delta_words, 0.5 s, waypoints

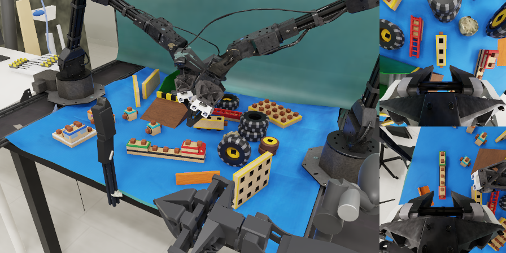R 5 413 748, -49 87 10, 19 0 98, 48. L 17 471 909, 26 96 -4, -15 0 -99, 47. Camera 546, 0 51 86, 100 0 0

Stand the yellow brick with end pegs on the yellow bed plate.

R right 0 tipaway 0 open 1 L down 6 tipleft 1 open 1
